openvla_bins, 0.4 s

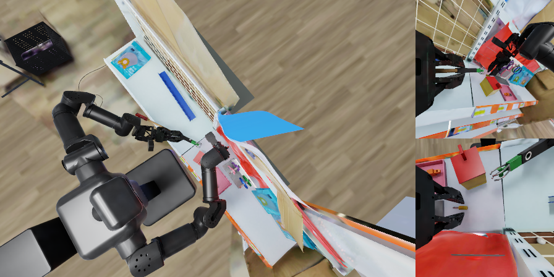R 73 95 1159, 0 11 99, 82 -58 6, 30. L -160 -8 1118, 93 11 35, -32 71 62, 16. Camera 1194, 0 -12 -99

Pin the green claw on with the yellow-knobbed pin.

128 129 138 128 128 129 81 128 128 128 128 128 128 0
